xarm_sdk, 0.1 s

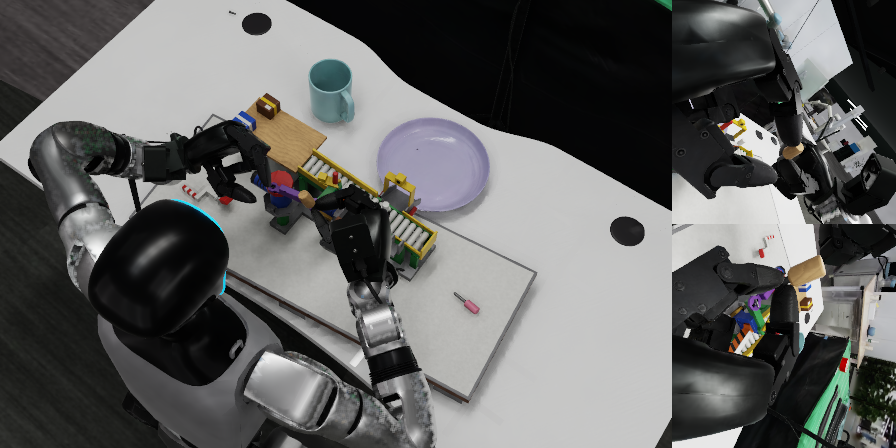R 270 10 255, -8 99 -9, 98 9 19, 1, tips -8 81 127, -5 92 125, -48 45 62. L 239 83 285, -20 -93 -29, -66 35 -67, 25, tips 5 -72 131, 7 -101 130, -40 -46 63. Camera -286 -384 1383, 42 27 -86, 55 -84 0
right.set_servo_cartesian([270.1, 9.6, 255.4, 114.2, -77.9, 160.8])
right.set_gripper_position(10)
right.move_thumb(-7.6, 80.6, 127.1)
right.move_index(-4.8, 91.7, 125.0)
right.move_middle(-47.7, 45.3, 62.5)
left.set_servo_cartesian([238.9, 83.4, 284.9, -113.6, -43.2, -175.6])
left.set_gripper_position(213)
left.move_thumb(5.5, -72.2, 130.6)
left.move_index(6.6, -100.9, 129.6)
left.move_middle(-40.0, -46.1, 63.0)

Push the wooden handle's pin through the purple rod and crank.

right.set_servo_cartesian([270.0, 9.5, 255.3, 114.5, -77.8, 160.6])
right.set_gripper_position(0)
right.move_index(-4.9, 92.3, 125.3)
left.set_servo_cartesian([246.9, 77.1, 284.2, -106.2, -52.6, -176.5])
left.set_gripper_position(267)
left.move_thumb(5.5, -72.8, 130.5)
left.move_index(6.8, -100.4, 129.4)
